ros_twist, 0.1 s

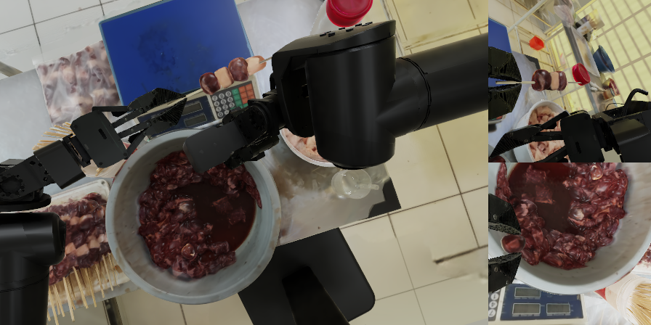R 410 17 178, 8 43 -90, 100 2 9, 25. L 506 37 287, 13 -93 -35, -91 3 -42, 3. Camera 327 -6 735, 7 -2 -100, -45 -89 -2

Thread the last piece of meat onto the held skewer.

right_twist: {linear: {x: 0.016, y: -0.256, z: 0.063}, angular: {x: -0.02, y: -0.21, z: -0.05}}
right_gripper: {position: 0.021}
left_twist: {linear: {x: 0.000, y: 0.000, z: 0.000}, angular: {x: 0.00, y: 0.00, z: 0.00}}
left_gripper: {position: 0.000}
